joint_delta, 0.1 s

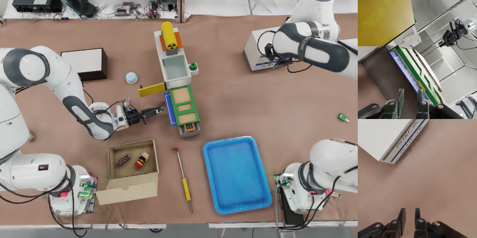R joints -32 -13 46 -134 10 125 47, 468 -392 254, 0 0 -100, -61 -79 0, 15. L joints 4 43 -26 -145 -125 102 140, 335 118 75, 29 -96 0, -53 -17 83, 21. Camera -86 18 1053, 35 1 -94, -1 -100 -1

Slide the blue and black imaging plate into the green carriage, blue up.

R500500500500500500500499 L487497511501513489505479
